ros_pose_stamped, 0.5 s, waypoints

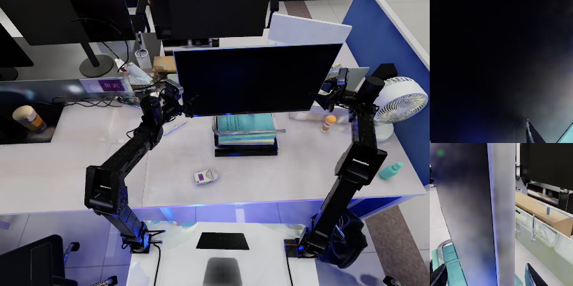R 519 -335 306, 37 93 -2, 93 -37 -6, 55. L 488 132 301, 78 -63 -5, -63 -78 3, 55. Camera -129 20 957, 52 2 -85, 3 -100 -1
right_pose: {position: {x: 0.5190, y: -0.3347, z: 0.3059}, orientation: {x: -0.602, y: -0.383, z: -0.570, w: 0.408}}
right_gripper: {position: 0.0553}
left_pose: {position: {x: 0.4877, y: 0.1318, z: 0.3006}, orientation: {x: 0.687, y: -0.229, z: 0.646, w: 0.240}}
left_gripper: {position: 0.0550}

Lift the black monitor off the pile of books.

right_pose: {position: {x: 0.5199, y: -0.3355, z: 0.3043}, orientation: {x: -0.600, y: -0.383, z: -0.573, w: 0.406}}
right_gripper: {position: 0.0000}
left_pose: {position: {x: 0.4884, y: 0.1335, z: 0.3010}, orientation: {x: 0.687, y: -0.229, z: 0.647, w: 0.239}}
left_gripper: {position: 0.0011}
